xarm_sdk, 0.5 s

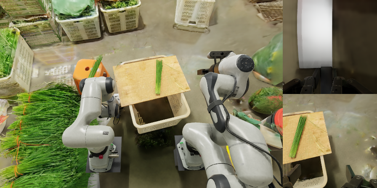R 350 -360 407, 48 -2 -88, 0 -100 3, 88. L 426 259 -335, 12 -8 -99, 3 -100 8, 29. Camera -197 45 1205, 46 -1 -89, -2 -100 0
right.set_servo_cartesian([349.6, -360.3, 406.8, 178.2, -28.8, 0.8])
right.set_gripper_position(850)
left.set_servo_cartesian([426.2, 259.1, -334.9, 175.4, -6.6, 2.1])
left.set_gripper_position(282)

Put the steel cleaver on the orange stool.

left.set_servo_cartesian([428.3, 261.2, -321.4, 175.3, -7.0, 2.0])
left.set_gripper_position(0)
